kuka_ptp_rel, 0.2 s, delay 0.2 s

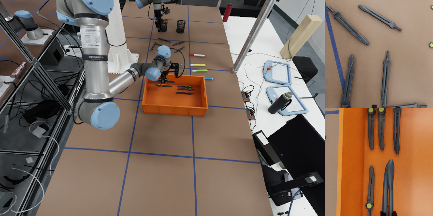R joints 39 -86 117 -70 121 65, 375 -305 132, 1 23 -97, 1 -97 -23, 12. L joints -29 -79 -123 -131 -108 -60, 306 341 131, 12 -31 -94, -32 -91 25, 30. Camera 394 -1140 1009, -1 56 -83, 100 6 3

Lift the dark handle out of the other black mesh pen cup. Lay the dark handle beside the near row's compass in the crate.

R: PTP_REL {A1 -0.30, A2 0.29, A3 -0.83, A4 0.65, A5 -0.22, A6 0.21}
R: GRIP(0.1)
L: PTP_REL {A1 -0.03, A2 -0.35, A3 0.23, A4 1.69, A5 0.09, A6 0.81}
L: GRIP(30.0)
